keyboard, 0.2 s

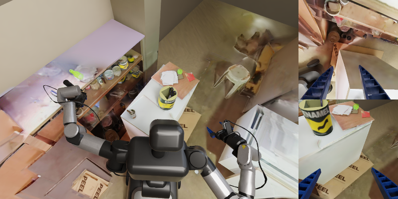R 469 1025 343, -28 60 75, 94 0 35, 102. L -523 1055 552, -7 97 24, 29 -21 93, 51. Camera 1245, 0 88 48, 100 0 0

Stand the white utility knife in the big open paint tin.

L> a52 r15 w7 i1 e2 j13
